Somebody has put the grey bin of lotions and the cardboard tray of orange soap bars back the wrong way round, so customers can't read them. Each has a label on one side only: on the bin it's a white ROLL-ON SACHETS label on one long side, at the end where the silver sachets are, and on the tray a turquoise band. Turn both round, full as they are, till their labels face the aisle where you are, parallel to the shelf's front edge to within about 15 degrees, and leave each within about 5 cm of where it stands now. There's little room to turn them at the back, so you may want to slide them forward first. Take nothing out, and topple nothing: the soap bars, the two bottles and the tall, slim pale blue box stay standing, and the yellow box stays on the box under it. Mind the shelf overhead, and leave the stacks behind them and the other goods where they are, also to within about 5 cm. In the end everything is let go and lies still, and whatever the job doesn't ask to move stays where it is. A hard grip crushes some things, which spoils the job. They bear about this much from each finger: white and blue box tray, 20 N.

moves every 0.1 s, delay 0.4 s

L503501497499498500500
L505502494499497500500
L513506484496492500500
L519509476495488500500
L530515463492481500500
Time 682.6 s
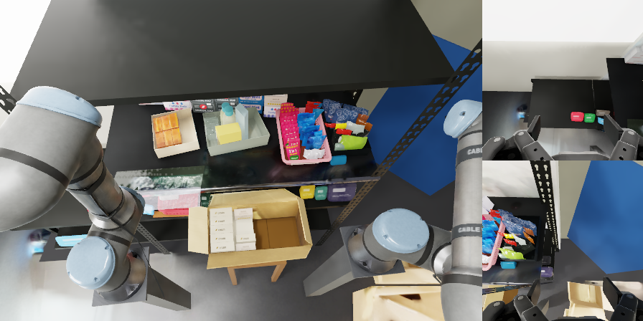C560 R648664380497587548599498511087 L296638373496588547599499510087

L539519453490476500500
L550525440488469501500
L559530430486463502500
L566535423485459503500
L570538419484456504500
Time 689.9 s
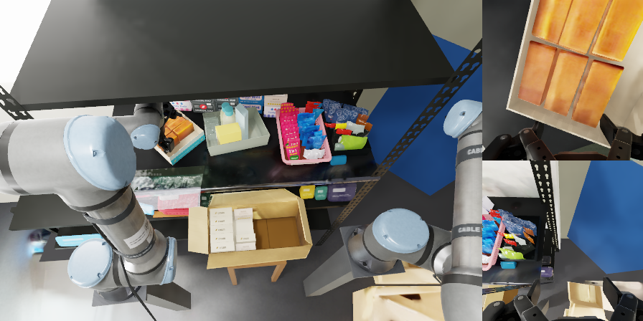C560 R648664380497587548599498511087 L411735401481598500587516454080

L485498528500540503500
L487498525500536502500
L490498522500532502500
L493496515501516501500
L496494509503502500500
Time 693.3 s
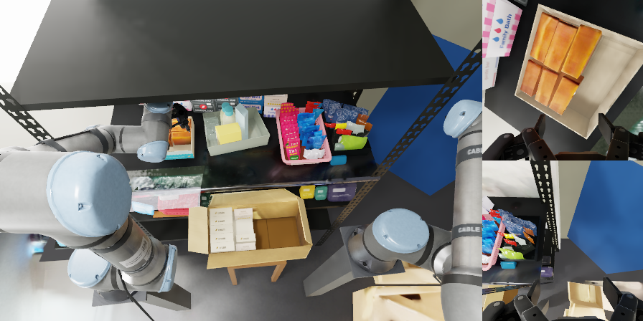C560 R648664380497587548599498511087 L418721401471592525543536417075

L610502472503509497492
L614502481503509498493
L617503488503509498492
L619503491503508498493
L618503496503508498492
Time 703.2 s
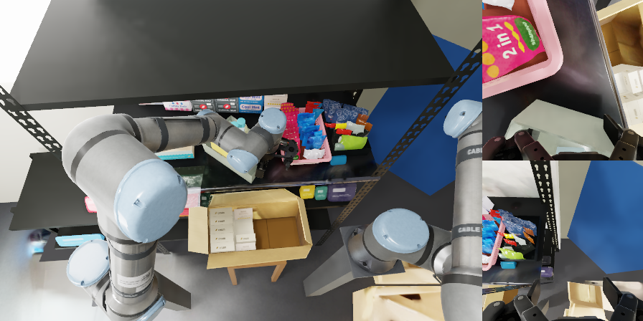C560 R648664380497587548599498511087 L512736383495599512472510405087

L476498486498530502500
L475498486498530502500
L474498487498530502500
L474498488498530501500
L473498490498531501500
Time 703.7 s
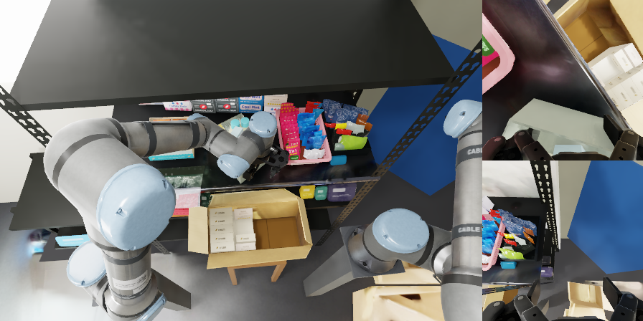C560 R648664380497587548599498511087 L505735378496599511445507417087

L473498491498531501500
L472498493498531501500
L472498494498530501500
L472498496498530501500
L472498497498529500500
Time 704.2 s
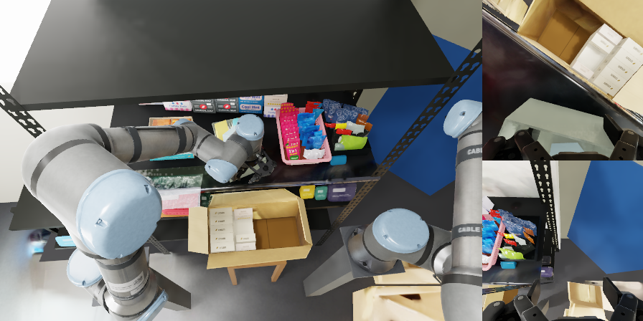C560 R648664380497587548599498511087 L497735374497600509422504438087

L476498499499525500500
L481498500499521500500
L487499500500514500500
L492499500500509500500
L496500500500505500500
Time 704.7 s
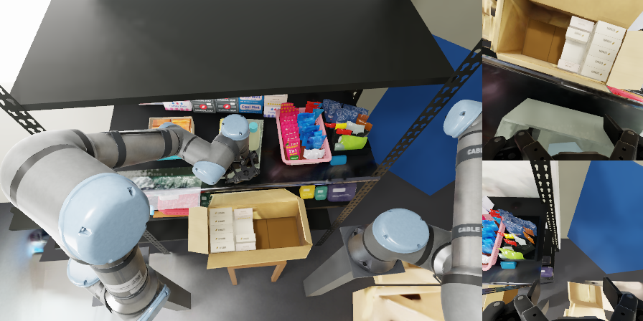C560 R648664380497587548599498511087 L489734373499600507406502465087

hold
hold
hold
hold
L497499501500502500500
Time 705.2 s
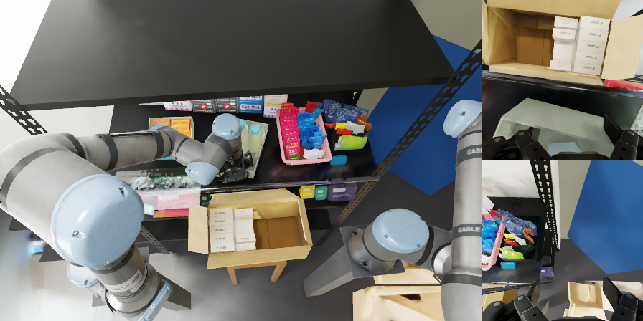C560 R648664380497587548599498511087 L485734373500600507402501479087

L494499502500504500500
L487499502500509500500
L481499503500514500500
L476499504500518500500
L472499505500521500500
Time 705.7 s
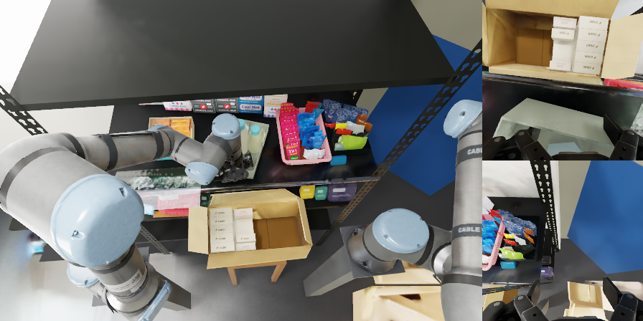C560 R648664380497587548599498511087 L485734373500600507402501481087

L469498507500523500500
L467498508500524499500
L467498510500525499495
L467497511500526500495
L471497513500527500493
